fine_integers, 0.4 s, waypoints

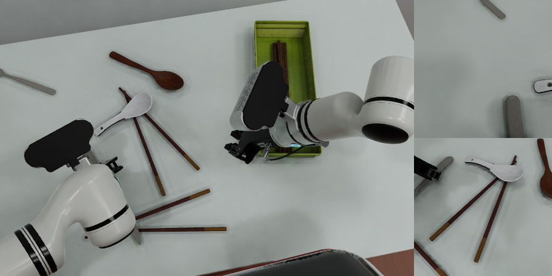R 371 -82 85, 31 39 -87, 79 -61 1, 20. L 401 175 16, 48 16 -86, 32 -95 0, 15. Camera 110 33 781, 37 -9 -92, -24 -97 0
37104,-8205,8485,-25481,-12472,-6870,1998,40120,17539,1573,-29147,-4872,-7913,1454

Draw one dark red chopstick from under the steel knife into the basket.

35543,-5101,8334,-22926,-15801,-6128,2066,40117,17537,1579,-29173,-4798,-7797,0
